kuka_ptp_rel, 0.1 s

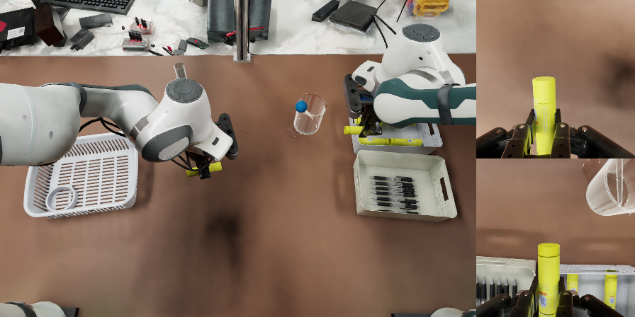R joints -13 16 32 -123 -12 136 -64, 536 -347 147, 0 0 -100, 100 -2 0, 24. L joints -32 20 -14 -120 8 139 25, 420 118 116, 1 0 -100, -97 -26 -1, 23. Camera 8 -1 937, 48 2 -88, 2 -100 -2

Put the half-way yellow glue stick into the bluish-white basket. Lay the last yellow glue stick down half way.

R: PTP_REL {A1 -0.65, A2 2.57, A3 -1.35, A4 3.09, A5 -1.01, A6 -0.69, A7 -1.73}
R: GRIP(0.1)
L: PTP_REL {A1 -1.24, A2 2.67, A3 -0.75, A4 3.33, A5 1.26, A6 -1.02, A7 1.46}
L: GRIP(0.0)
